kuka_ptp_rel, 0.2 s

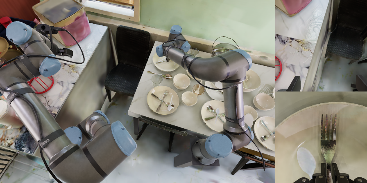R joints -64 -133 -75 -61 91 99, 722 -185 26, 0 0 -100, -96 -28 0, 12. L joints -45 -54 -109 -85 72 39, 378 449 419, 49 1 -87, 2 -100 0, 87. Camera -177 30 1049, 49 2 -87, 5 -100 0

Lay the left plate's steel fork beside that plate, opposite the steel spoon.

R: PTP_REL {A1 -0.08, A2 -0.13, A3 0.20, A4 -0.02, A5 0.09, A6 -0.02}
R: GRIP(0.2)
